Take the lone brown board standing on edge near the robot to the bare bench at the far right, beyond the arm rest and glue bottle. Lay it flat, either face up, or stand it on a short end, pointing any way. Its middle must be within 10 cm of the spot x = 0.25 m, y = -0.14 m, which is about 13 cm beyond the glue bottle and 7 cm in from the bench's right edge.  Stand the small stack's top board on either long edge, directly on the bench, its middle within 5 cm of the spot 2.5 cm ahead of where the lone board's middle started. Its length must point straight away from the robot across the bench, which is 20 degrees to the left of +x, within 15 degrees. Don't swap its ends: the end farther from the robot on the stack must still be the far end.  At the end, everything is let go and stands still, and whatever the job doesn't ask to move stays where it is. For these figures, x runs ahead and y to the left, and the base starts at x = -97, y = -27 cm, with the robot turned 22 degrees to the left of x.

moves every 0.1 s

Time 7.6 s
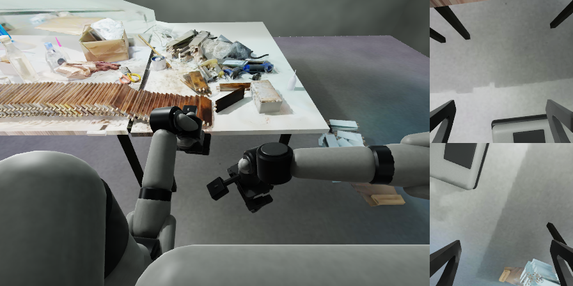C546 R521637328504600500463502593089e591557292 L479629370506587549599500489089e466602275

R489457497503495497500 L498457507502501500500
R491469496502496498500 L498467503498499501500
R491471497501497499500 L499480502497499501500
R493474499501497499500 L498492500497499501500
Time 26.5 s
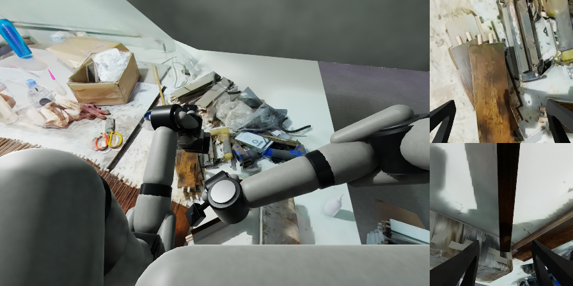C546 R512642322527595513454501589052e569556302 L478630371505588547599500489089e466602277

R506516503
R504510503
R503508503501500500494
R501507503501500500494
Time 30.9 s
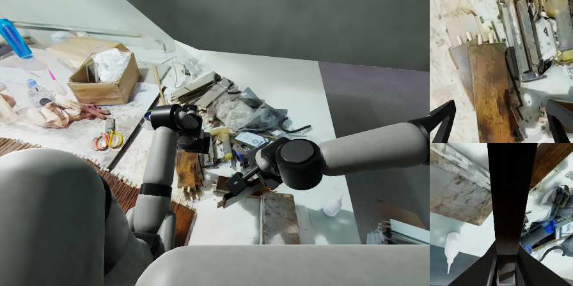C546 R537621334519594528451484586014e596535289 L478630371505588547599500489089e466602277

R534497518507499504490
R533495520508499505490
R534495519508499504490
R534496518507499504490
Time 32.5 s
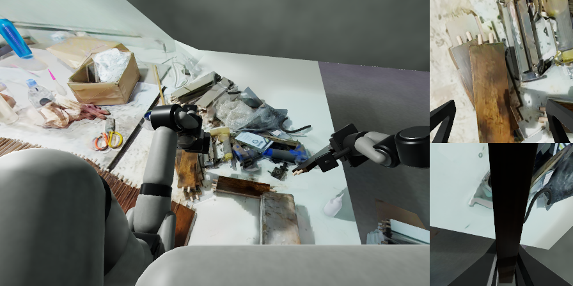C546 R590622361495579561451445568014e614529265 L478630371505588547599500489089e466602277

R533496517506499506490
R533495518507499506490
R532498518507499505490
R529502517506499506490
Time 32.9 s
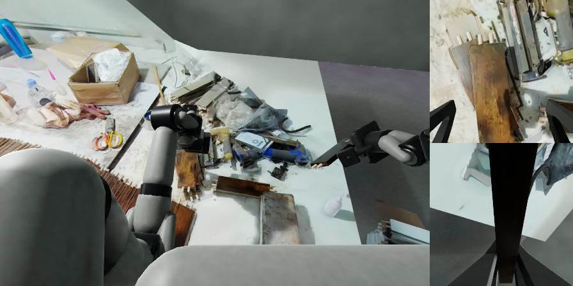C546 R606622367490574567454437563014e615533267 L478630371505588547599500489089e466602277

R524504517506498506490
R518513514505498505490
R513522512505498504490
R506524508504498504490
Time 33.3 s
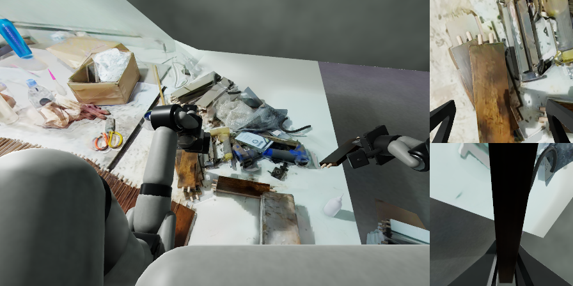C546 R615630372486569571457431558014e613542272 L478630371505588547599500489089e466602277

R499527505502499503490
R497528505
R495522505
R494519504502499502490e495523503
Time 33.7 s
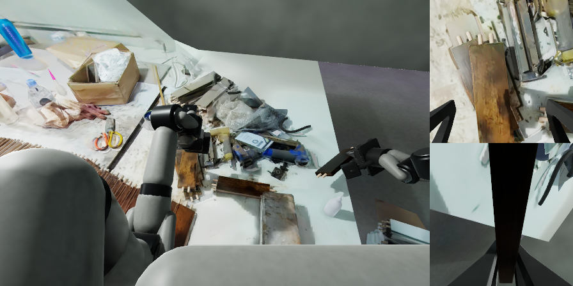C546 R615642372485569571457431558014e610553275 L478630371505588547599500489089e466602277

R496516504e496522501
R498516501
R497513500
R496507503
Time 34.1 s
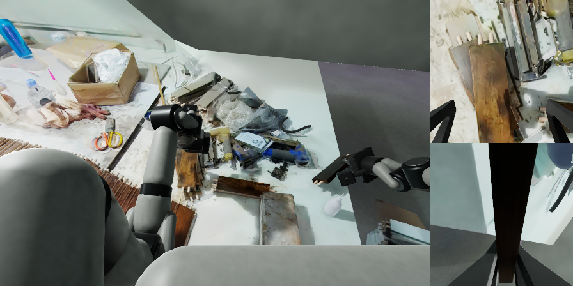C546 R615650371485569571457431558014e609560276 L478630371505588547599500489089e466602277

R497500506
R498498506
R498499505
R498500504e500509497
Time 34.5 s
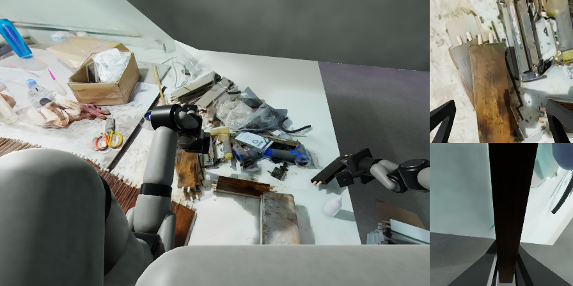C546 R616653373485568572457430557014e607563277 L478630371505588547599500489089e466602277

R497501503e500510496
R497504500
R498502501
R497498503
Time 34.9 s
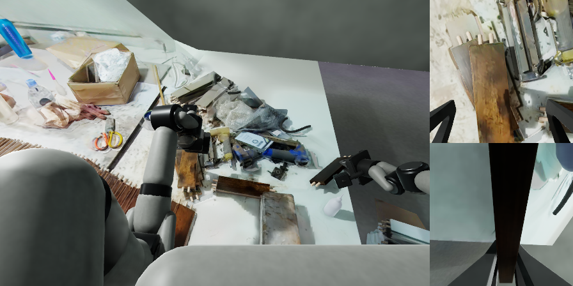C546 R615654373485568572457430557014e606566277 L478630371505588547599500489089e466602277

R498497502
R498497501
R498497501
R499497501
R499497501
R498497501
R498497501
R498497501
R498496501
R499496501
R500497501
R500497501
R499496501
R501497500500499501514
R503496500
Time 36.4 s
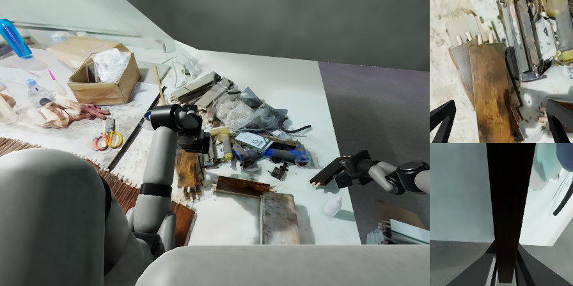C546 R615655372484568571457430557020e606566277 L478630371505588547599500489089e466602277

R505496499500500501519
R505493502502500501509
R507492502502500501522
R507492501501500501519e504502494
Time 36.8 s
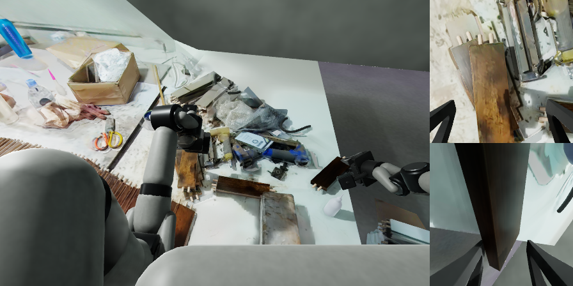C546 R618655372485569571457431558042e606566277 L478630371505588547599500489089e466602277

R503478501501500501513e513490487
R500467499
R508465500
R512460503 L498508496500498500495
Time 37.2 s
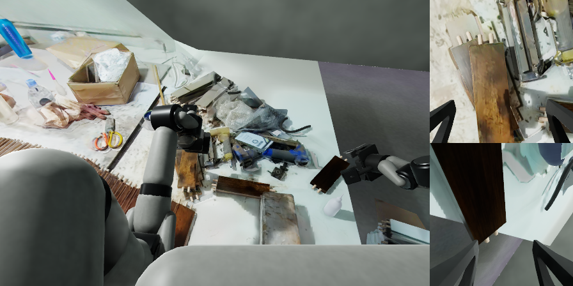C546 R617646371483569571457430557054e611560272 L478631371505588547599500489088e466602276

R507460501 L495516493500496500495
R503461501 L493520490500495500500
R506472503 L494513493500496500500
R506477502 L494508496500497500494e510504493
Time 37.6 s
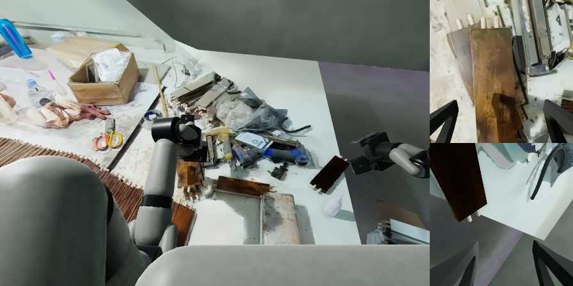C546 R618634372483568571456430557054e615551269 L476638368501589547600501494083e467604272

R502480500 L495507497501497500494e512504493
R501479500 L500506497
R503478503 L500508496500498499500
R503482502 L498504498
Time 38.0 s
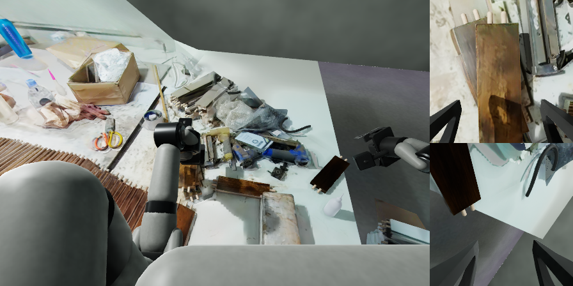C546 R618629372483568571456430557054e616547268 L475641367501588547600501497078e470606270

R502486501 L498504498
R501487500 L498504498500498500500e510501497
R501487500 L497504498e512501497
R502486501 L502503498
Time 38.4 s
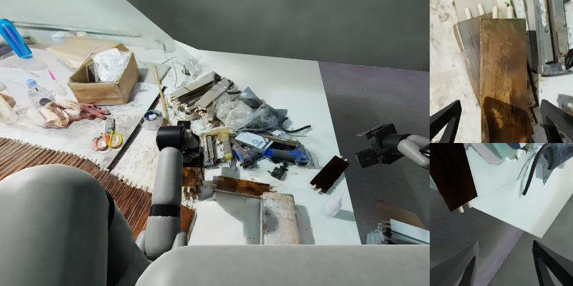C546 R619626371483568571456430557054e617545267 L474643366499588547600502499078e472607269

R502488501 L501501498500499499500
R501491501
R500494501
R500495500 L500497501
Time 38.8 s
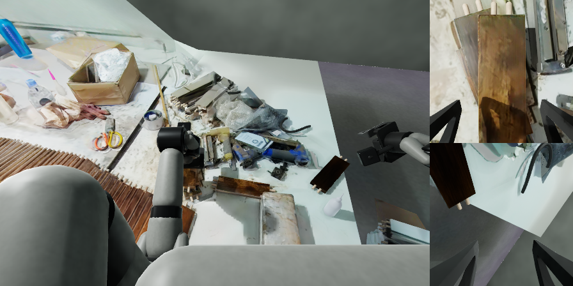C546 R619624371484568571456430557054e617544267 L474643366499588547600501500078e473607268

R500495501 L500497501
R500494501 L499498500
R500494501 L499498500
R500494501 L499498500
R500494501
R500494501 L499498500
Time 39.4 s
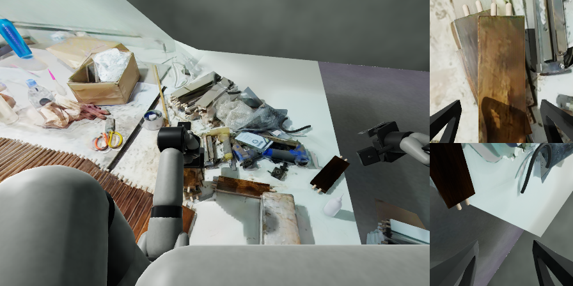C546 R619624371484568571457430557054e617543267 L474643366499588547600501500078e473607268

R501495501
R500497500
R500498500
R500498500
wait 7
L501507499
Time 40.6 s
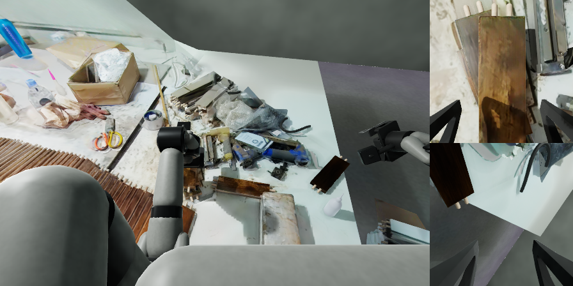C546 R619623372484568571457430557054e617543267 L474643366499588547600501500078e473607268

L501514498
L501516497
L501515497
L501511499
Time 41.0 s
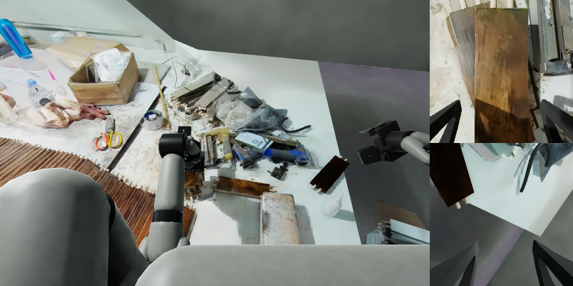C546 R619623372484568571457430557054e617543267 L474647366499588548600501501078e473608267

L501510499
L501508498e506500497
L502508498e507500498
L505507499
